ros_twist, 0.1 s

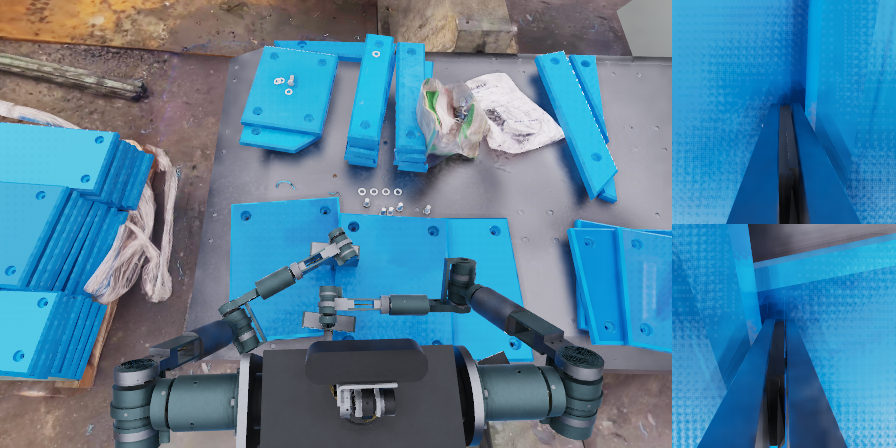R 199 50 69, 10 -1 -99, 13 99 0, 0. L 390 33 58, -4 3 -100, -11 -99 -3, 0. Camera 27 42 1396, 36 -2 -93, -3 -100 1

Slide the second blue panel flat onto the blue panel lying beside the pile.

right_twist: {linear: {x: -0.016, y: -0.055, z: -0.006}, angular: {x: 0.02, y: 0.00, z: 0.02}}
right_gripper: {position: 0.000}
left_twist: {linear: {x: -0.008, y: -0.053, z: -0.001}, angular: {x: 0.00, y: 0.00, z: 0.00}}
left_gripper: {position: 0.000}
